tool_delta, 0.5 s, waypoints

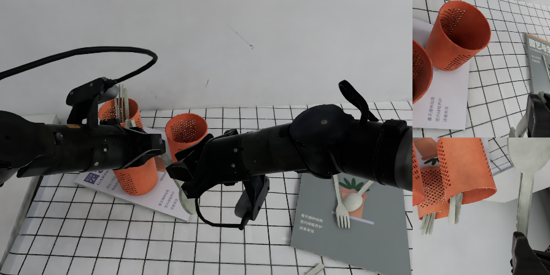R -56 375 281, -81 52 26, -43 -24 -87, 26. L -94 356 308, 55 63 56, 83 -47 -28, 3. Camera 580, -3 74 67, 100 4 0

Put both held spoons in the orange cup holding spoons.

R585581464475534453501 L607500459525502519497
